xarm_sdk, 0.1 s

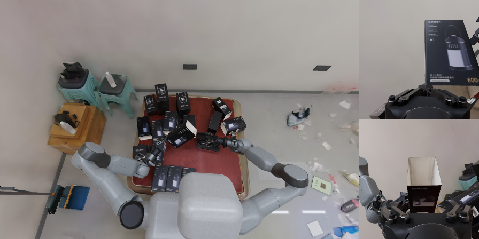R 464 -72 292, 12 99 -3, 86 -12 -49, 89. L 479 119 263, 85 -53 5, -42 -72 -55, 1. Camera 10 46 1368, 48 0 -88, 5 -100 2
right.set_servo_cartesian([464.1, -72.2, 291.6, -93.8, -60.3, -3.8])
right.set_gripper_position(843)
left.set_servo_cartesian([479.4, 119.2, 263.3, -85.2, -56.3, -126.0])
left.set_gripper_position(10)

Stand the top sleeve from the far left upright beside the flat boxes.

right.set_servo_cartesian([464.7, -63.5, 291.3, -93.8, -59.8, -3.5])
right.set_gripper_position(849)
left.set_servo_cartesian([480.6, 117.3, 264.5, -84.9, -56.2, -126.5])
left.set_gripper_position(0)
